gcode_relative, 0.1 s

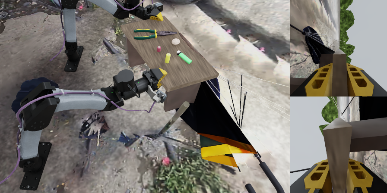R 534 32 217, 84 53 -5, -7 2 -100, 22. L 510 366 227, 86 -51 -7, 7 -3 100, 22. Camera 516 -458 843, -7 52 -85, 100 7 -4

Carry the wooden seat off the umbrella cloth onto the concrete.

T1 G91 G1 X-0.2 Y0.1 Z9.2 A0.0 B0.0 C0.0 S0.0
T2 G91 G1 X0.2 Y-0.3 Z9.1 A0.0 B0.0 C0.0 S0.0
